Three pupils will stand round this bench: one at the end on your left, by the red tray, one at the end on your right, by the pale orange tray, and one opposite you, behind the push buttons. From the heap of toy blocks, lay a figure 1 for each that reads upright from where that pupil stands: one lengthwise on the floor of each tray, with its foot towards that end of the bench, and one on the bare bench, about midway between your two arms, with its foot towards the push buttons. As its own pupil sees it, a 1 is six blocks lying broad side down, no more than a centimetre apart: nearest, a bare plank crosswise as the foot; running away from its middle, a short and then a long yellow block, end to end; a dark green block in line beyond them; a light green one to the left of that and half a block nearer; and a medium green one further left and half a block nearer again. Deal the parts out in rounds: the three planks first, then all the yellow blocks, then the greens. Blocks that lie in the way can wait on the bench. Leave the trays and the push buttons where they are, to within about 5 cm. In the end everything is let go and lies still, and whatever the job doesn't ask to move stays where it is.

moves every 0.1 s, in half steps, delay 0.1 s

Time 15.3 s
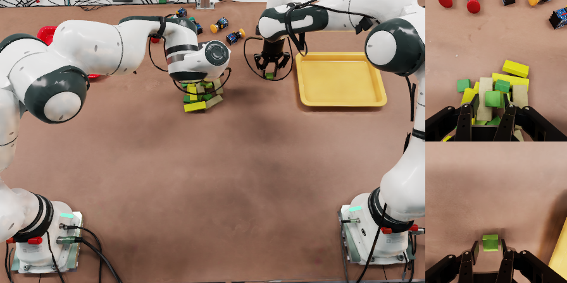C565 R557750437502596472600499504043e609625366 L490743426487590542597503524046e414623342

R480426492504488504500 L502504502498500500460
R468420489508480506500 L502500500498500500460
R462428485512472508500 L502498498500502500460
R462440483514466508500 L500496496498502502471
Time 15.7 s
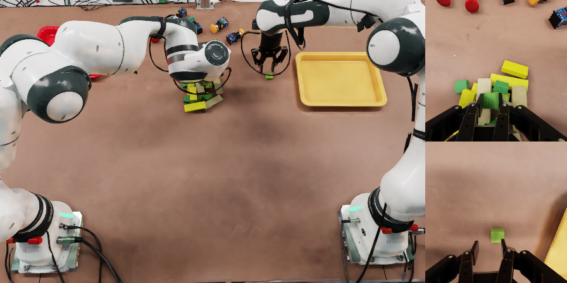C565 R551742438500597475599503512043e609623365 L490744427488590542597502524027e414624342

R464454483514464506494 L496486492498502502474
R468466483516462504494 L492472490496502504474
R466474485518462504493 L472456495496502504474
R466478485518460506500 L452440499496502504490
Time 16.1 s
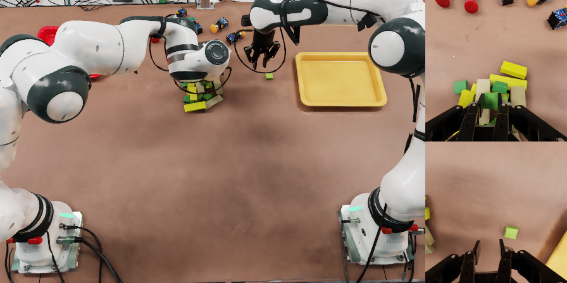C565 R542737437500598481594506534037e607621362 L490742428488590542597502523027e413623342

R464480483518460504500 L426440506
R466480483518460504500 L406448508496504502490
R466480483518460504500 L394462504496506500490
R464480483518460504500 L392474502496508498490
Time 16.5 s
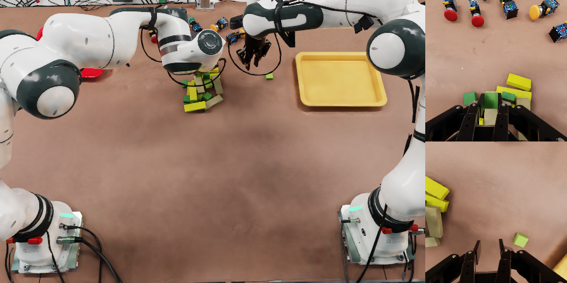C565 R535736437500599487585507552036e605621361 L480736434488590543598502522027e408618342

R466480483518460502500 L388482497496510498490
R464480483518460502500 L388484497498510500490
R464480483518460500500 L388484497498510502490
R464480483518460500500 L388484497500510502490
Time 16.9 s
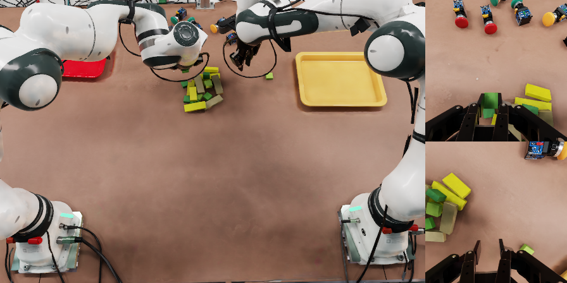C565 R528735436501600492574505567036e603620360 L468736438491590542598501519027e401614343

R462480483518460500500 L390482500500512502490
R462480483518460500500 L390482500502512502490
R460480485516460500500 L390482500502512502490
R460480485516458500500 L390484500500512502490
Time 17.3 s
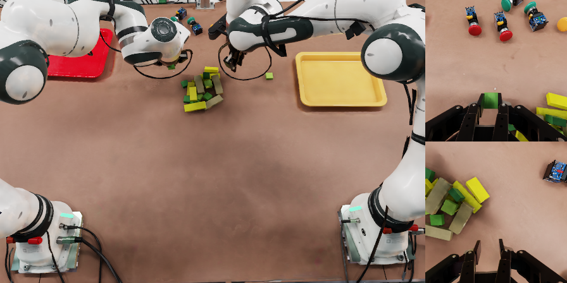C565 R520734434501600500557499582036e600620359 L453736443493590543599500515027e394610343

R460482487516458500500 L392484498500512500490
R456482491518458500500 L392482498500512500490
R456482491516460498500 L394486498500512500490
R452482491516460498500 L394488498500512502490
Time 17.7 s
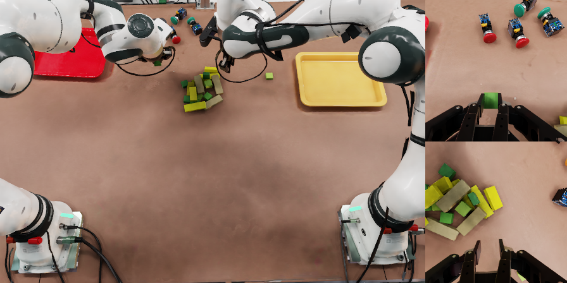C565 R514732433502600506541494591036e598620358 L441736446496590543599499511027e389608344

R450484493516460498500 L398500496502512502490
R446486495516458498500 L404512496502512502490
R446488495514460498500 L420530490500510502490
R448492497514464498500 L440538485500508500490
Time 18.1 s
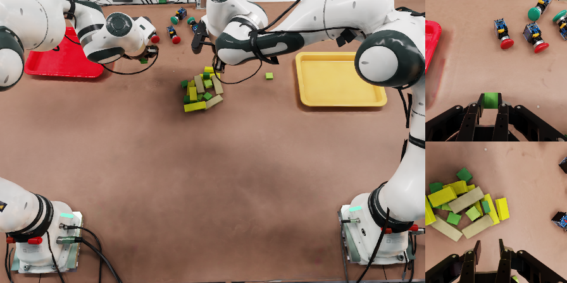C565 R507730431502599513519487597036e594621356 L426739450498590544600500506027e384608345

R454494499512470500500 L458542485500506500490
R456496499510476500500 L478542484
R458496499508480502500 L488536484
R460496499506484502500 L496530484
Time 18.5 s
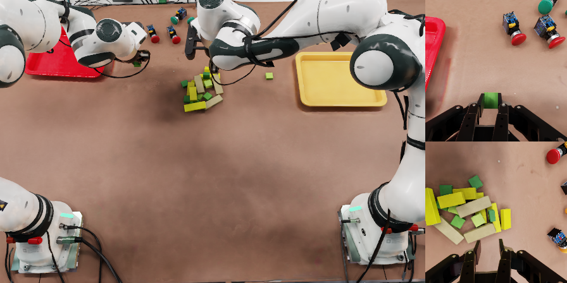C565 R502729431502599517508483598036e592621355 L422744450499590544600500503027e384609347

R464498499506486502500 L498520488
R468498499506488502500 L500514490
R472498499504492500500 L500508494
R472496497504494500500 L498504496
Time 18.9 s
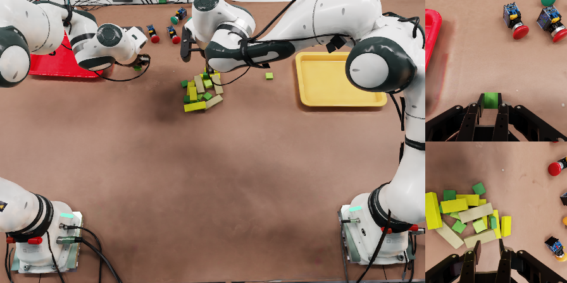C565 R497729431501598518503482598036e590623355 L422747448499590543600500503027e385611348

R474496497502494500500
R478496498
R486496498
R492498498
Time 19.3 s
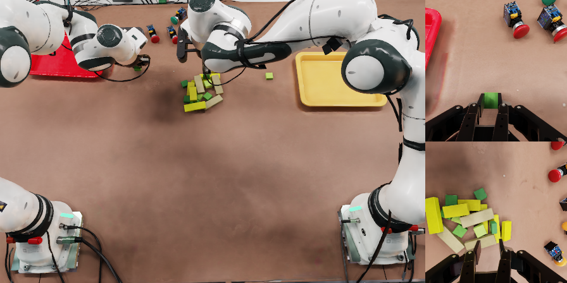C565 R495729431501598519502481598036e589624355 L422747448499590543600500503027e385611348

R494498498 L500500496
R496498498 L500500496
R496496496 L500500496
R496496496 L498500496
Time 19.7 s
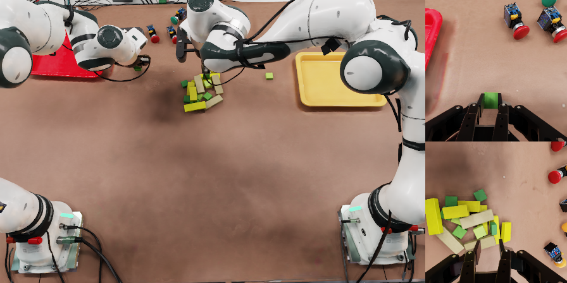C565 R494729431501598519502481598036e588625355 L422747448499590544600500504027e385611348

R498498496 L498500496
L498500496
L498500496
L500500496
